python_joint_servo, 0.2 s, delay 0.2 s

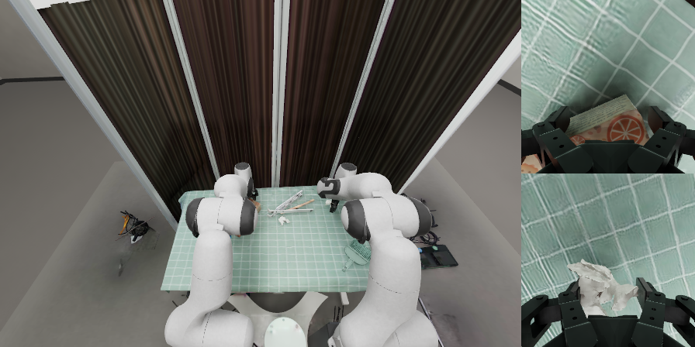R joints 5 32 -10 -112 10 142 54, 616 -298 59, -1 1 -100, -94 34 1, 55. L joints -8 40 4 -101 -5 141 -79, 658 203 30, 0 -1 -100, 55 -83 1, 85. Camera -71 78 1086, 68 3 -73, 2 -100 -3
right.servo_j([0.096, 0.553, -0.182, -1.950, 0.166, 2.485, 0.941])
right.gripper.move(0.055)
left.servo_j([-0.136, 0.699, 0.069, -1.765, -0.087, 2.464, -1.382])
left.gripper.move(0.085)

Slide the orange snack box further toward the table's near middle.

right.servo_j([0.100, 0.553, -0.186, -1.950, 0.161, 2.488, 0.947])
left.servo_j([-0.177, 0.733, 0.141, -1.714, -0.147, 2.437, -1.625])
